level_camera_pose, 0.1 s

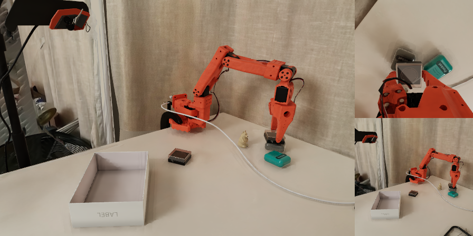R 246 263 578, -1 100 1, -10 1 -100, 41. Camera 314, 0 36 93, 100 -1 0
R561566395499600501490501400041

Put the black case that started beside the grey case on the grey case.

R563565397499600501493501400027
